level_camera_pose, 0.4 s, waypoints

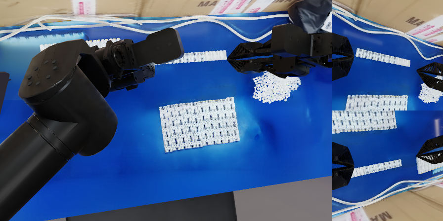R 294 789 197, -53 84 10, 8 -7 99, 0. L 110 788 181, 47 85 24, 31 9 -95, 0. Camera 858, 18 98 10, 98 -18 0
R574697299447584510508493599000 L528697295547585524531509405000

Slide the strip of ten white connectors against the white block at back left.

R577703302454589495482496598000 L530702297545589507505505400000
